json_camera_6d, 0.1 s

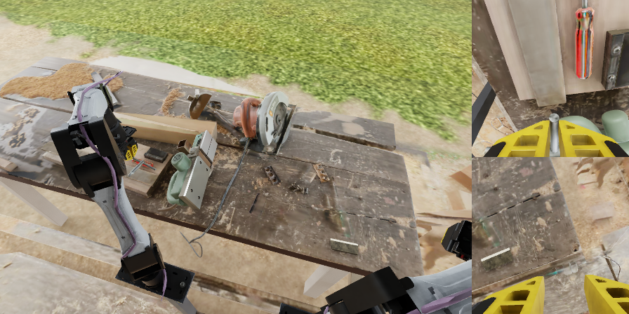R 469 182 512, 28 22 93, 84 41 -35, 29. L -351 -6 826, 13 64 76, 45 -72 53, 6. Camera 777, 0 -63 -78
{"right": {"position": [0.469, 0.182, 0.512], "rotation": [0.461, -0.884, 0.073, 0.842, 0.410, -0.351], "gripper": 0.029}, "left": {"position": [-0.351, -0.006, 0.826], "rotation": [-0.883, -0.269, 0.384, 0.449, -0.720, 0.529], "gripper": 0.006}}

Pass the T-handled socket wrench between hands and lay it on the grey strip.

{"right": {"position": [0.466, 0.184, 0.510], "rotation": [0.481, -0.873, 0.083, 0.837, 0.429, -0.339], "gripper": 0.029}, "left": {"position": [-0.354, 0.014, 0.863], "rotation": [-0.900, -0.183, 0.397, 0.394, -0.733, 0.554], "gripper": 0.000}}
